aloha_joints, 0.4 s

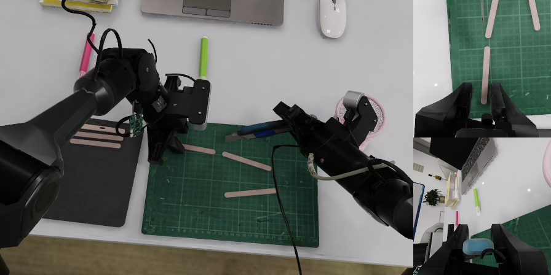R joints 9 95 -38 -41 -36 96, 386 -138 113, 73 51 -45, -12 -55 -83, 29. L joints -26 130 -96 -20 61 78, 377 42 28, -4 -33 -94, -99 12 0, 23. Camera -2 6 853, 42 -1 -91, 5 -100 4
[-0.450, 2.265, -1.681, -0.352, 1.063, 1.367, 0.25, 0.163, 1.661, -0.657, -0.722, -0.636, 1.678, 0.32]

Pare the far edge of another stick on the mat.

[-0.450, 2.261, -1.667, -0.355, 1.063, 1.380, 0.27, 0.165, 1.662, -0.650, -0.717, -0.628, 1.675, 0.00]
